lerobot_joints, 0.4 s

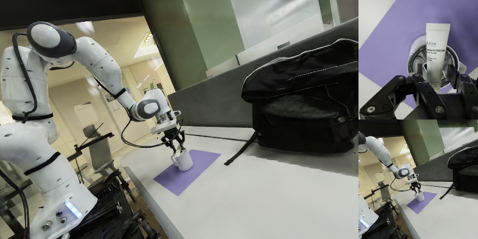R joints -12 24 10 -137 -10 160 -40, 494 -10 121, -1 0 -100, -71 71 1, 44. Camera 191 -698 419, 47 86 -19, 77 -51 -38
{"j1.pos": -12.5, "j2.pos": 23.9, "j3.pos": 10.1, "j4.pos": -136.7, "j5.pos": -9.7, "j6.pos": 159.7, "j7.pos": -39.9, "grip.pos": 50}

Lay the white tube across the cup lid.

{"j1.pos": -14.6, "j2.pos": 16.7, "j3.pos": 12.7, "j4.pos": -138.1, "j5.pos": -6.9, "j6.pos": 154.1, "j7.pos": -42.4, "grip.pos": 99}
